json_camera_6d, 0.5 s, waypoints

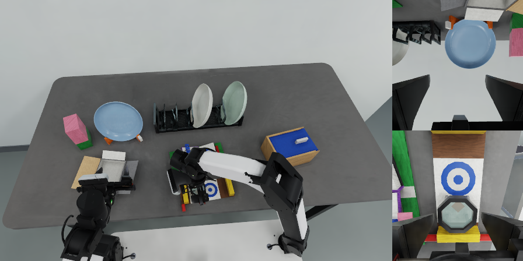R 4 219 860, 0 56 83, 17 81 -56, 75. L -269 130 746, -3 -59 80, -100 3 -1, 79. Camera 878, -1 -55 -83
{"right": {"position": [0.004, 0.219, 0.860], "rotation": [0.985, -0.145, 0.094, 0.173, 0.813, -0.557], "gripper": 0.075}, "left": {"position": [-0.269, 0.130, 0.746], "rotation": [0.018, 0.805, 0.593, -0.999, 0.031, -0.011], "gripper": 0.079}}

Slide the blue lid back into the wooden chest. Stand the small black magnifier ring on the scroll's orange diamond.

{"right": {"position": [0.015, 0.194, 0.825], "rotation": [0.994, -0.070, 0.084, 0.103, 0.853, -0.511], "gripper": 0.076}, "left": {"position": [-0.269, 0.130, 0.746], "rotation": [0.018, 0.805, 0.593, -0.999, 0.031, -0.011], "gripper": 0.080}}
